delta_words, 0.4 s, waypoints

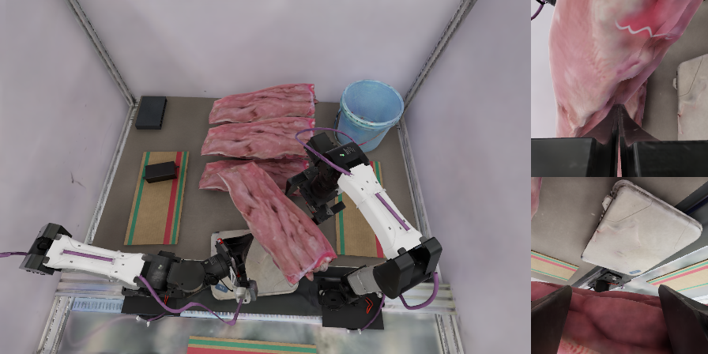R 91 756 300, -23 97 -2, 54 11 -84, 91. L -42 731 206, 85 17 49, 12 85 -51, 0. Camera 968, 0 88 47, 100 0 0

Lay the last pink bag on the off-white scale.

R left 53 down 31 near 64 ccw 26 tipright 1 open 1 L right 7 down 17 near 9 tipnear 8 ccw 11 tipright 5
